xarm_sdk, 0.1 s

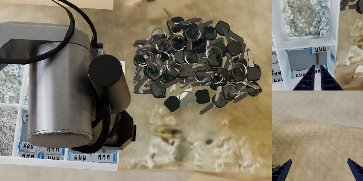R 542 -318 146, 80 21 -57, 26 -96 1, 103. L 294 17 33, 0 -16 -99, 1 -99 16, 13. Camera 151 7 854, 27 -4 -96, 5 -100 6
right.set_servo_cartesian([541.7, -317.8, 146.1, 178.6, -55.5, 16.5])
right.set_gripper_position(850)
left.set_servo_cartesian([294.5, 17.4, 32.9, 170.6, 0.0, 0.4])
left.set_gripper_position(105)

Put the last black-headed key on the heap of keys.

left.set_servo_cartesian([294.0, 16.7, 23.3, 170.6, 0.1, 0.5])
left.set_gripper_position(99)
